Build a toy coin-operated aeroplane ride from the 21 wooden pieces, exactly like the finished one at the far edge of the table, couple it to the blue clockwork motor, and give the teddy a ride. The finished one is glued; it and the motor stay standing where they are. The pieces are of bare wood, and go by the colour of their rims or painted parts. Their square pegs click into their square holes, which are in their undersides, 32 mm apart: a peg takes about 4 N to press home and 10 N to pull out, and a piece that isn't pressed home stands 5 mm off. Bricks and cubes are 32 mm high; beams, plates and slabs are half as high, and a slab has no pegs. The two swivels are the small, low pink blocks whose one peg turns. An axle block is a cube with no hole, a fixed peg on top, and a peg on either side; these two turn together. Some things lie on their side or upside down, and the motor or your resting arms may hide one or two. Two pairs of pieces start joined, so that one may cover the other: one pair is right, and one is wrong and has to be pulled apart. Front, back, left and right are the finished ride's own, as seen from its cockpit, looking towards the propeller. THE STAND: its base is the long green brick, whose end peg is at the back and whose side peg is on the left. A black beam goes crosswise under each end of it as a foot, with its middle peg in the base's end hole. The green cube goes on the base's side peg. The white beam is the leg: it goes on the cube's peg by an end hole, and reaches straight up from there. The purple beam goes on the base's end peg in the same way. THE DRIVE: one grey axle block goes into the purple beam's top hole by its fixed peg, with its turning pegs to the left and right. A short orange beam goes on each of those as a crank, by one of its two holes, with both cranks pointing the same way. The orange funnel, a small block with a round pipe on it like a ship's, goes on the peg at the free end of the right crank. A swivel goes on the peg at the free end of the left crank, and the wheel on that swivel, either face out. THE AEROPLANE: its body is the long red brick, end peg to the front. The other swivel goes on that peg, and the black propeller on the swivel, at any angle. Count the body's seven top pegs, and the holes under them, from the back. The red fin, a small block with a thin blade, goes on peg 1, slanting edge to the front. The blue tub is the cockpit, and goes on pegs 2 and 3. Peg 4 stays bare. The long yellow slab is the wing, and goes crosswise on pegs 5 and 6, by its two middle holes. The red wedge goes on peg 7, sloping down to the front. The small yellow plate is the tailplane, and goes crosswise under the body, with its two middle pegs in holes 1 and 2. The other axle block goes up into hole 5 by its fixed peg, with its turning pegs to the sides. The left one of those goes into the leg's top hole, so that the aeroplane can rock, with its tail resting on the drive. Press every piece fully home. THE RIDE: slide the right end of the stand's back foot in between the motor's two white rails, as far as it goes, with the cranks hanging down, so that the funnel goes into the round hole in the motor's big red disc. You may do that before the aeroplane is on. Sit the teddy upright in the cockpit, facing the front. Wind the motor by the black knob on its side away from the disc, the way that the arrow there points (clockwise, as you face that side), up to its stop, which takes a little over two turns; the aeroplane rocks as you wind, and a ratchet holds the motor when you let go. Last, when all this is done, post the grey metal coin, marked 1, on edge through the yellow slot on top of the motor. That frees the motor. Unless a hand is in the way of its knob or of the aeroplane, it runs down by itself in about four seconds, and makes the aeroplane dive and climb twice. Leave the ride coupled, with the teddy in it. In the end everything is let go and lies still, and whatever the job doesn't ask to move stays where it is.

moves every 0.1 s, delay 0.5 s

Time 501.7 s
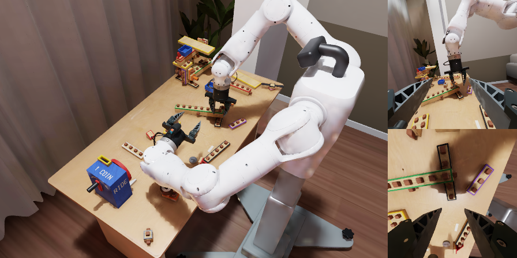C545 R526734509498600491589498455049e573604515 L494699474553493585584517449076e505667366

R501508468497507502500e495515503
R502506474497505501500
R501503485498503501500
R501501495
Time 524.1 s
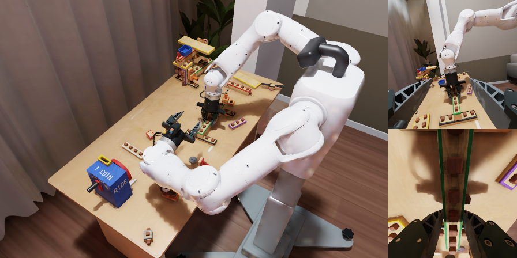C545 R514749510491598482587499451031e571625523 L494698474553493585584517449076e506667365

R502502500
R502502500
R502502500
R502502501
R502502501
R502502500
R502502500
R501489500
R500477500
R499463501500502500490
R497455502500503501490
R493463507500511501490
R489474512500519501490
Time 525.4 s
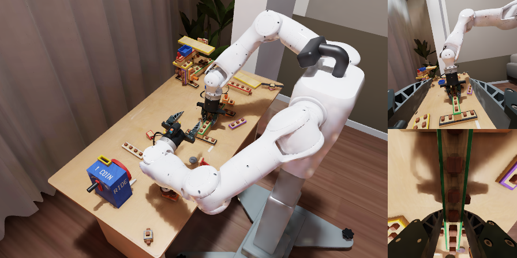C545 R515749510491598482587500451031e572623523 L494698474553493585584517449076e506667365

R488486517500522501490
R486490518499523501490
R485494520499523501490
R485496521500522500490
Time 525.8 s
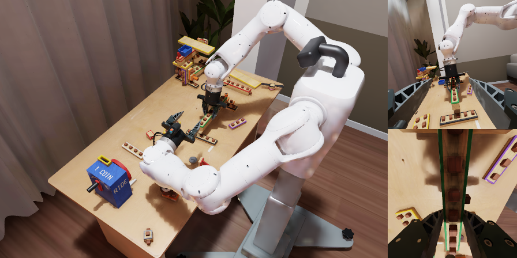C545 R515736511490598483584499446031e575615523 L494698474553493585584517449077e506667365

R485498521500522500490
R484499520500523501490
R485500520500523501490
R486501519499522500490
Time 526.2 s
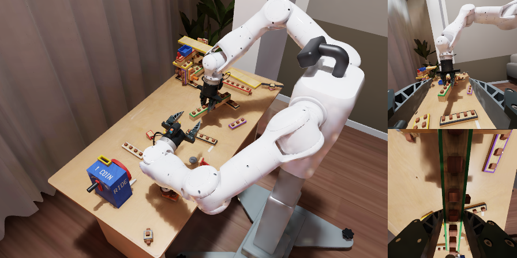C545 R510731518485598487564499423031e578613525 L494698474553493585584517449077e506667365

R486502520499522500490
R485504520500523500490
R486508518500522500490
R487510516500522501490
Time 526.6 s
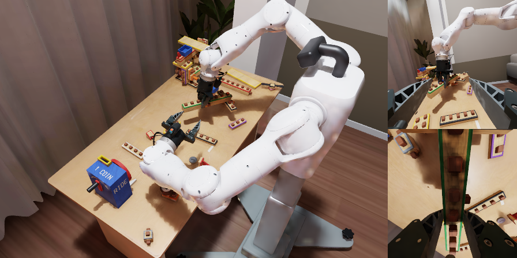C545 R504730526481598493535500406031e578617526 L494698474553493585584517449077e506667365

R491514512500520500490
R494516506499517500490
R497525501499509500490
R498532499499504500490
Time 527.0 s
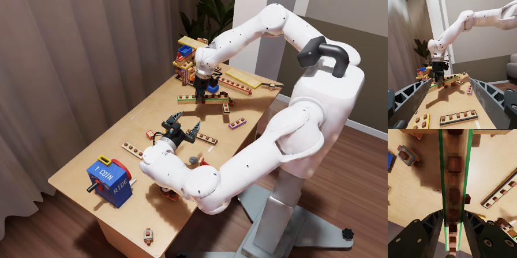C545 R499731535480598499502500400031e576622527 L494698474553493585584517449077e506667365

R500532498
R501528497
R500517498
R500508499
